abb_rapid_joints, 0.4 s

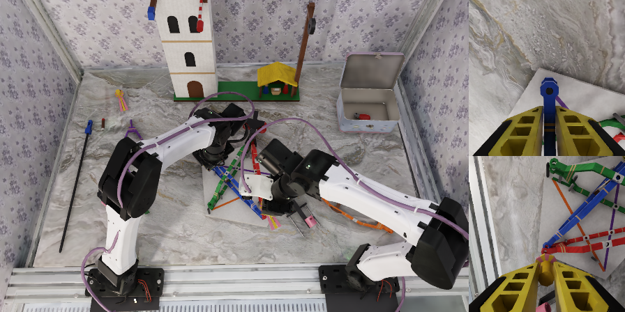R joints 49 78 60 -55 -11 -33, 165 -68 129, 4 34 -94, 99 -11 1, 14. L joints -40 118 90 -59 -11 -78, 333 79 50, 16 12 -98, 64 -77 1, 10. Camera -152 2 953, 49 1 -87, -1 -100 -2
T_ROB_R: MoveAbsJ [48.5,77.8,59.8,-54.8,-11.4,-33.2], vmax, fine, tool0;
T_ROB_R: g_MoveTo 14.0;
T_ROB_L: MoveAbsJ [-40.2,118.3,90.1,-59.0,-11.1,-77.8], vmax, fine, tool0;
T_ROB_L: g_MoveTo 9.8;

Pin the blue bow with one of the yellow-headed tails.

T_ROB_R: g_MoveTo 0.0;
T_ROB_L: MoveAbsJ [-40.9,118.9,90.9,-60.7,-10.2,-80.5], vmax, fine, tool0;
T_ROB_L: g_MoveTo 0.0;
